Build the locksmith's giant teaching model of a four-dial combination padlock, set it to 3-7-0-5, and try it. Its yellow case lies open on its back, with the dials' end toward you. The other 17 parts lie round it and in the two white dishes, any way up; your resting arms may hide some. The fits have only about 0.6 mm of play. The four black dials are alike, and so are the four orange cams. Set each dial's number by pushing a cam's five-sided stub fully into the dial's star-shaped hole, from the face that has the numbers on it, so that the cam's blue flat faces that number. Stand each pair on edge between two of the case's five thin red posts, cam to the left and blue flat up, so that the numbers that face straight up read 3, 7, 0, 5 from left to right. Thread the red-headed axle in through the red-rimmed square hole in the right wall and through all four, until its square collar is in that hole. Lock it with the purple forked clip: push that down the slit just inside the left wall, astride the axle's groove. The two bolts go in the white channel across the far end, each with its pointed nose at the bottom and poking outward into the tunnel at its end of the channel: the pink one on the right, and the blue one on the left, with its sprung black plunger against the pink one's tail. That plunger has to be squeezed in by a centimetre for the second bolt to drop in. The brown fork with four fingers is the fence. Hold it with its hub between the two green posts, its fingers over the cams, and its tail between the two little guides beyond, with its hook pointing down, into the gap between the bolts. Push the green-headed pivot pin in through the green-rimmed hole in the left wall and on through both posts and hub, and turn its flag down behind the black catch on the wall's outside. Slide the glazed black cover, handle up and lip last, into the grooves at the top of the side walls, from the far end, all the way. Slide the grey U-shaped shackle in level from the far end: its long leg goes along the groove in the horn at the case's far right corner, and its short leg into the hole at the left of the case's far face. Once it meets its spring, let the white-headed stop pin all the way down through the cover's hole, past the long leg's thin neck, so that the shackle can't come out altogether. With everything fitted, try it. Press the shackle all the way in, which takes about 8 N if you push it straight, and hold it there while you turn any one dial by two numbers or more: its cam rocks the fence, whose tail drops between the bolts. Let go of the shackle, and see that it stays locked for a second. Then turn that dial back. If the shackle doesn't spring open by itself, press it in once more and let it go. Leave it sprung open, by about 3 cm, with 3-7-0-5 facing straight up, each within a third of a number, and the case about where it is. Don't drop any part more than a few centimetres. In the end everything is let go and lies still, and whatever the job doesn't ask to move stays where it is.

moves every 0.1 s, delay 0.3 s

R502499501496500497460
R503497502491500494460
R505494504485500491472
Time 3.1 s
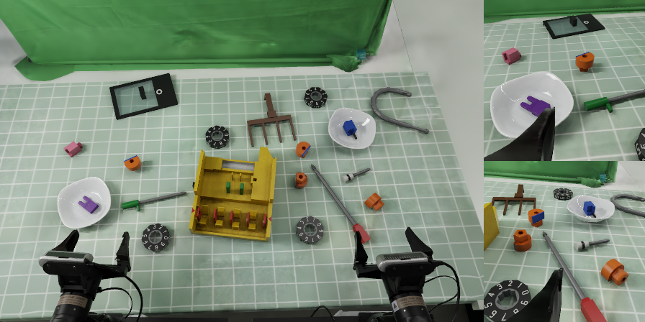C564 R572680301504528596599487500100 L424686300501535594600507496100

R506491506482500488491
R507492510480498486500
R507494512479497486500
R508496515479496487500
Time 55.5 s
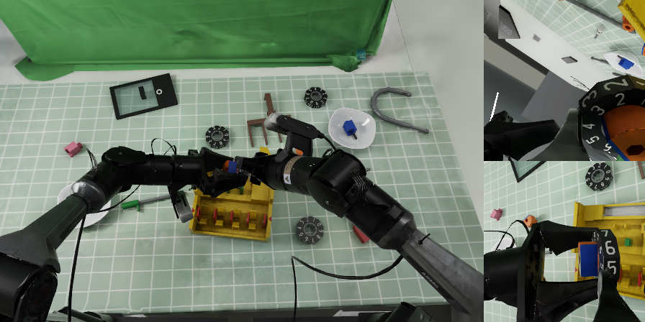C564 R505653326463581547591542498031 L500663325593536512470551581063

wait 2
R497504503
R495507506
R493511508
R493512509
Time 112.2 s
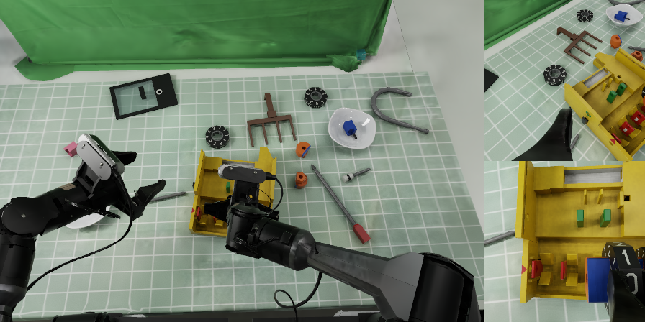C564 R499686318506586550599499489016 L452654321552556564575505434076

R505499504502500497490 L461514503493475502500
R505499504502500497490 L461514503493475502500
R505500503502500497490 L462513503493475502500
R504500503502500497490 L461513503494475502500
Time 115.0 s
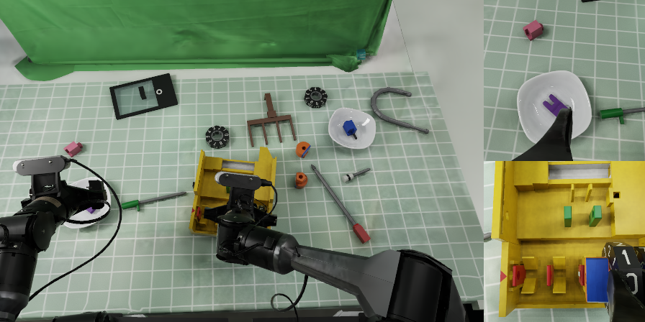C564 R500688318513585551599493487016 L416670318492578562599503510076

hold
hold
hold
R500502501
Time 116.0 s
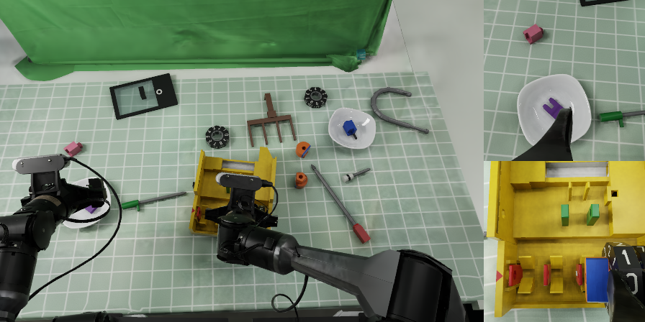C564 R501689317514585551599492487016 L416670319492577563599503510076

R501504503
R501504502
R501506502
R501507503
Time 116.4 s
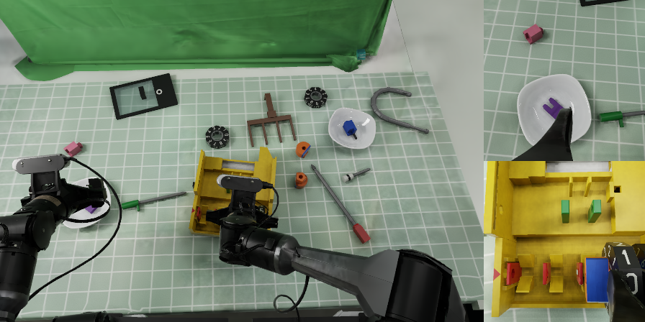C564 R501691317513585551599493488016 L416670319492577563599503510076

R501507503
R498507502
R496507502
R497508502
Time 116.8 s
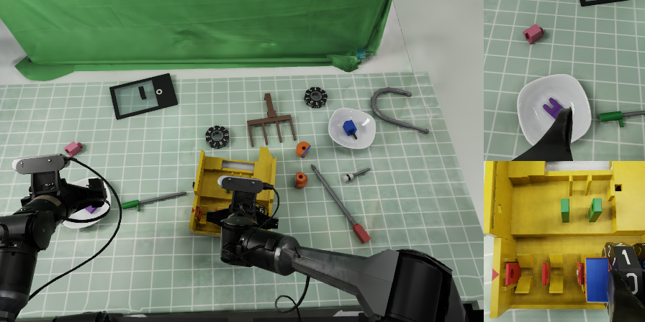C564 R501692317512585551599493488016 L416670319492577563599503510076

R497509502
R497509502
R498511501
R499511501
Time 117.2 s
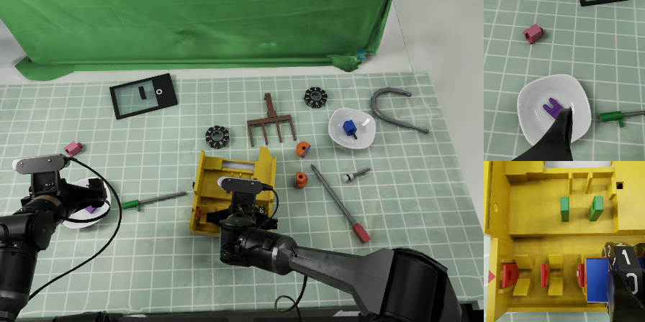C564 R501694317513585551599493487016 L416670319492577563599503510076

R499511501
R498511501
R498512501
R498512501
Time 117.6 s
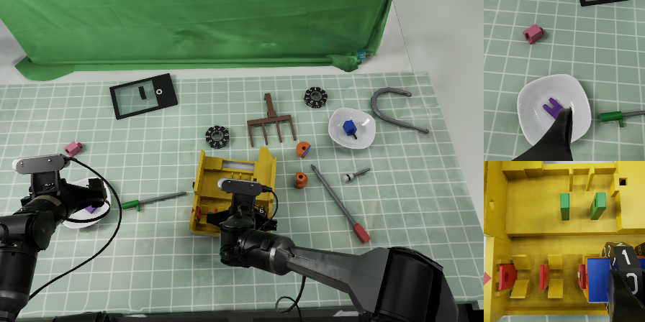C564 R501696317513585551599493487016 L416670319492577563599503510076

R499510501
R499507501
R499505501
R499504501
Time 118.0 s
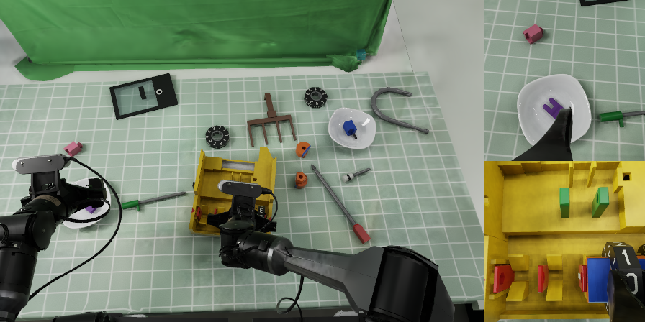C564 R501699317513585551599493487016 L416670319492577563599503510076

R499504501
R499503501
R499502501
hold
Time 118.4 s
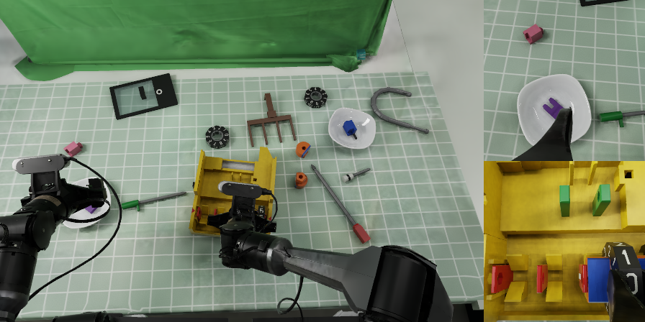C564 R501700317513585551599493487016 L416670319492577563599503510076

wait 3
R500499500500500500514
R500499500500500500508
R500500500500500500506
hold
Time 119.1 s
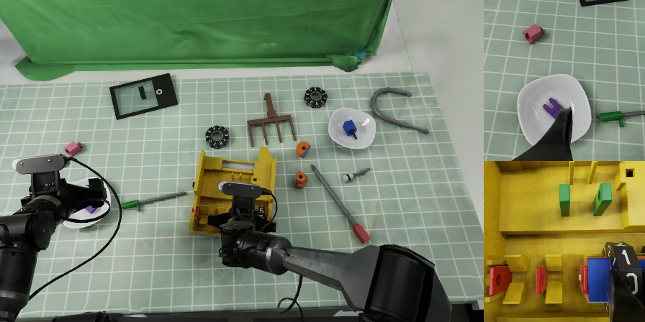C564 R501701318513585551599493487017 L416670319492577563599503510076

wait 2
R500495497
R500490494
R499483489
R499475486
R497472484
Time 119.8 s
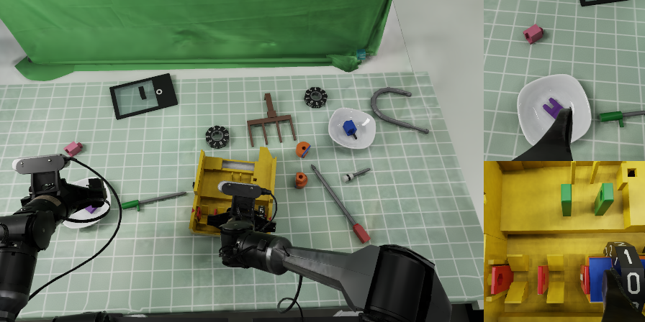C564 R501700318513585551599493487024 L416670319492577563599503510076

R498472485
R498480489
R499487493
R499492495
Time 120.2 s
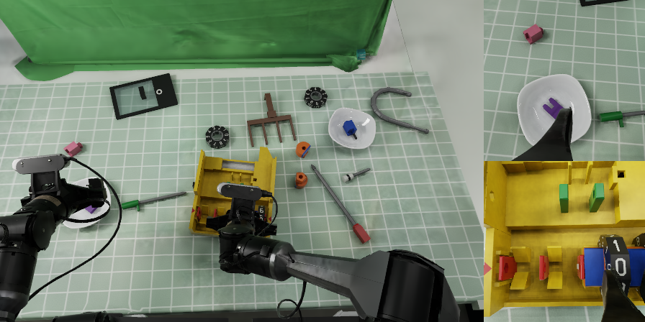C564 R500694314513585551599493487024 L416670319492577563599503510076

R499494496
R499494497
R499494497
R499495497
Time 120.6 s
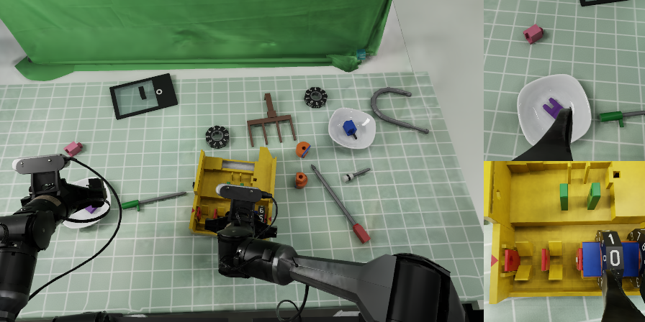C564 R500692313513585551599492487024 L416670319492577563599503510076

R499497498
R499498499
hold
hold
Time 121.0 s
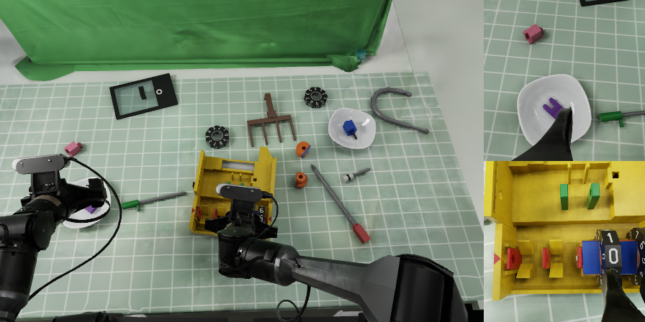C564 R500691312513585551599493487024 L416670319492577563599503510076

hold
hold
R506495508500495500534
R512490516500490500534
R520488525501483500521
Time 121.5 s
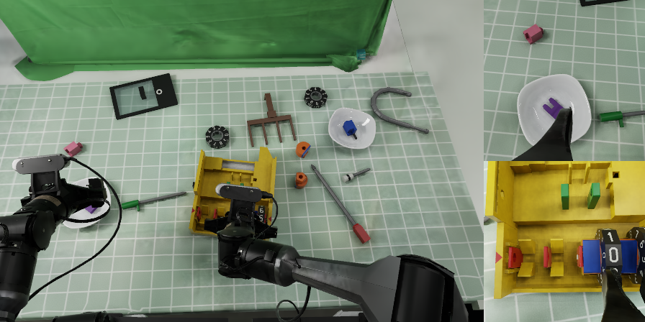C564 R500691312513585551599493487024 L416670319492577563599503510076

R526490530501479500500
R519495522500484500500
R519497522500482499500
R522497525501480499500
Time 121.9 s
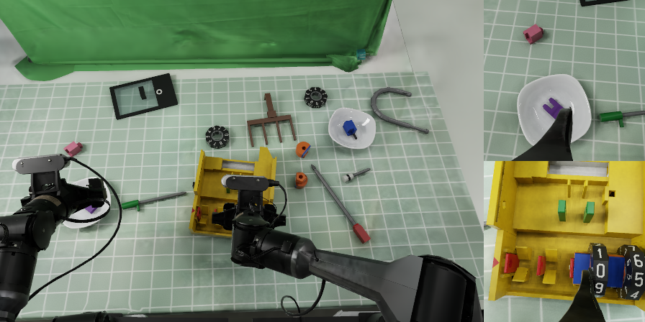C564 R504686317507585552600493498057 L416670319492577563599503510076

R518499520501484500500
R519500522501483500500
R521501525501481500500
R517501521501484500500
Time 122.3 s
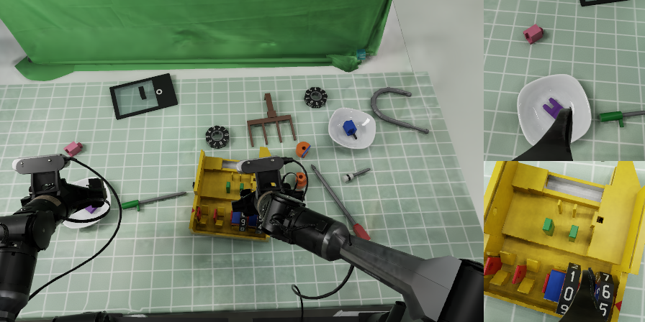C564 R512684326495585553598492521057 L416670319492577563599503510076

R519503522501482500500
R522505525501481501500
R518504521501484500500
R518506522501483500500
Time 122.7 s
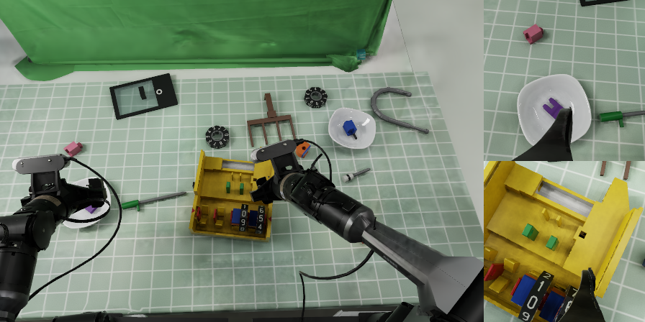C564 R517684333486585550592493538057 L416670319492577563599503510076

R522510526501481500500
R517509523501485500500
R518510524501484500500
R521512527500482500500
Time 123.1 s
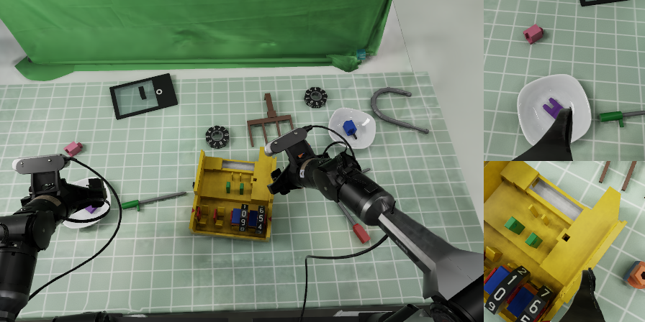C564 R523684338477585547584493554057 L416670319492577563599503510076

R518511522500485500500
R519513523500484500500
R522515525500483500500
R519514522500485500500
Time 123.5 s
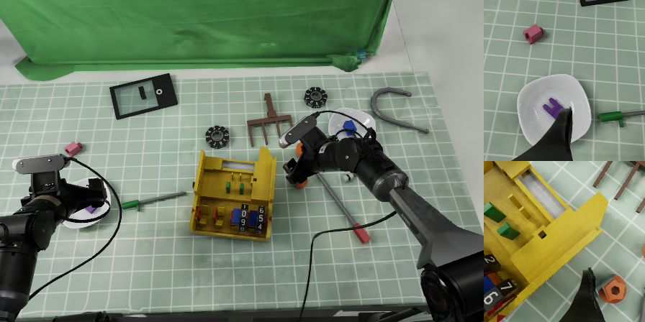C564 R530687346467585541570493571057 L416670319492577563599503510076

R518515520499486500500
R516516518499488500500
R517516517499488501500
R515515514499490501500
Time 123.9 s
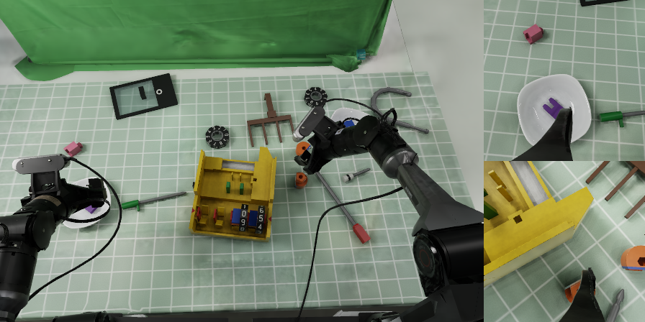C564 R535690353460584535556492582057 L416670319492577563599503510076

R512514512499492501500
R509512510499494500500
R507511508499496500500
R507510507499497501500
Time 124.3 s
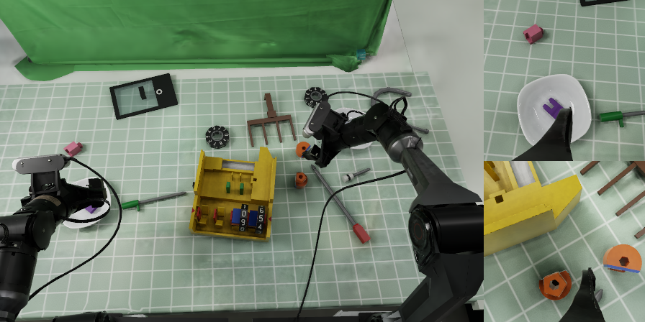C564 R539693357455584530545492589057 L416670319492577563599503510076

R507511506499497501500
R508511506499497501500
R507510506499497501500
R505508505
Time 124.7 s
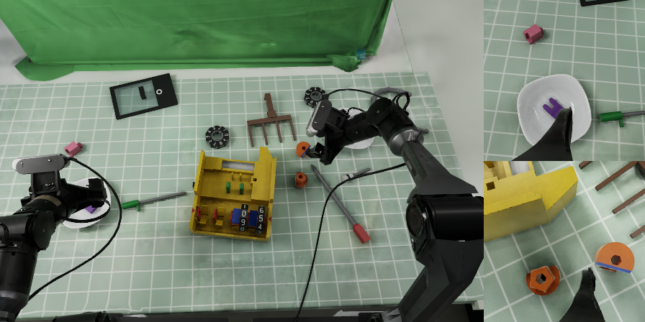C564 R541695359454584528540492591057 L416670319492577563599503510076

R503507503
R502506502
R502505501
R502505501
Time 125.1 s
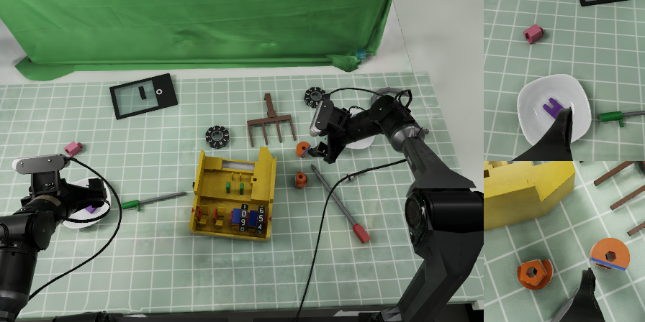C564 R542697360453584526536492593057 L416670319492577563599503510076

R502505501
R502504501
R502503501
hold
hold
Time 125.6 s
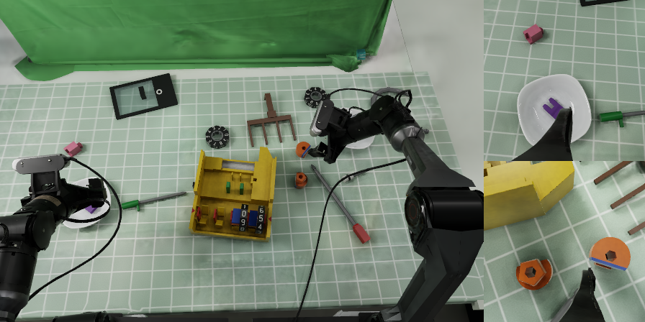C564 R542698360452584525537493593057 L416670319492577563599503510076

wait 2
R496505502
R493511503
R490517504
R489518504
R490517503
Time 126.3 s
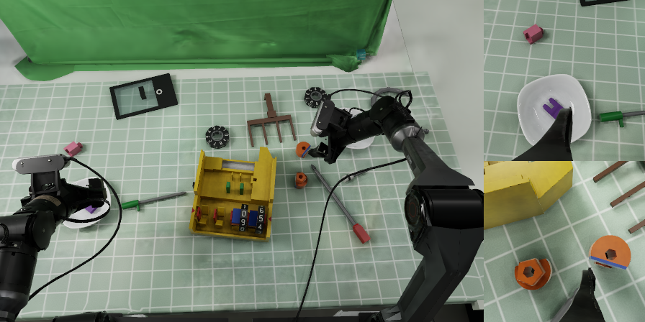C564 R542699360452584525537494593057 L416670319492577563599503510076

R493512501
R494511499
R495511499
R494512499
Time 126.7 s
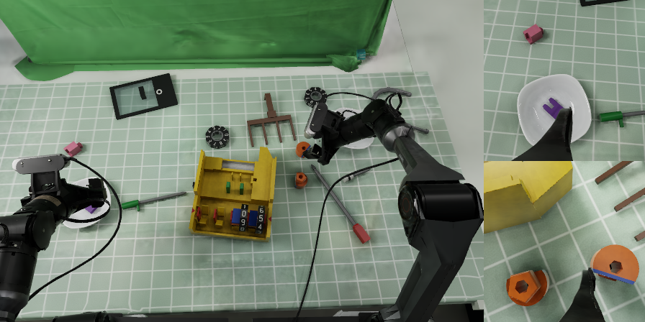C564 R539704362452584525537493593057 L416670319492577563599503510076

R494512498
R495510498
R495509498
R495510498
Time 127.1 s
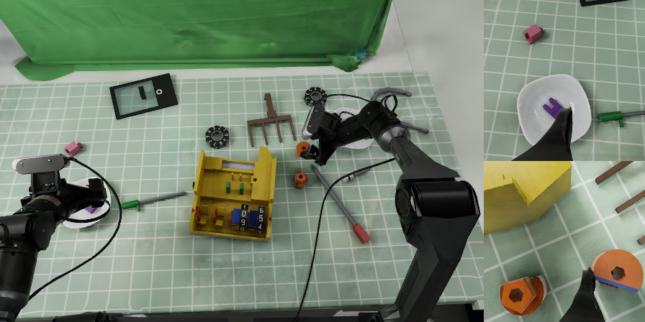C564 R538706363452584526537493593057 L416670319492577563599503510076

R495508498
R496506497
R498504497
R498504497
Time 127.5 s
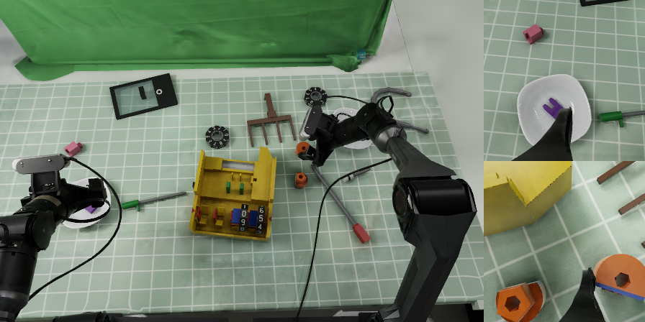C564 R538708363452584526537493593057 L416670319492577563599503510076

R498504497
R498504497
R499503497500499499460
R499502498500499499460
R499501499500499499460
R500501499500500499461
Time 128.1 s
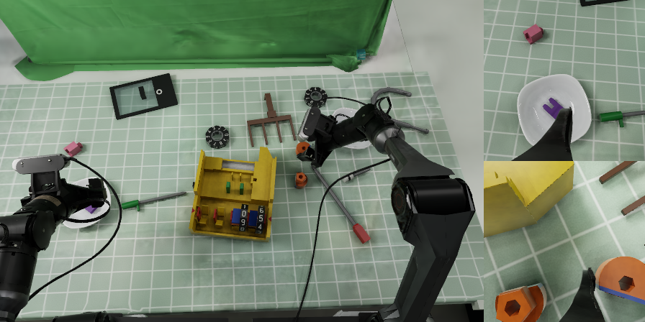C564 R537709363452584525537493593044 L416670319492577563599503510076

R501501500500500499461
R501500500500500500461
hold
hold
